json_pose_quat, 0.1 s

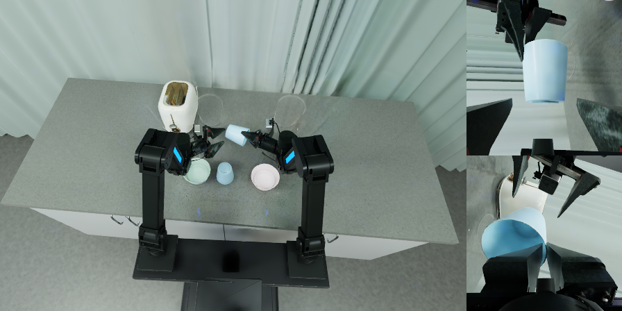R 439 -29 191, 46 88 -6, -21 18 96, 4. L 437 61 165, 57 -81 -13, -13 7 -99, 81. Camera -155 -8 1072, 49 2 -87, 5 -100 0
{"right": {"position": [0.439, -0.029, 0.191], "rotation": [0.251, 0.078, 0.725, 0.636], "gripper": 0.004}, "left": {"position": [0.437, 0.061, 0.165], "rotation": [0.176, -0.249, 0.709, -0.636], "gripper": 0.081}}

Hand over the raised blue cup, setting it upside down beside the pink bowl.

{"right": {"gripper": 0.000}, "left": {"position": [0.436, 0.060, 0.163], "rotation": [0.175, -0.249, 0.710, -0.635], "gripper": 0.083}}
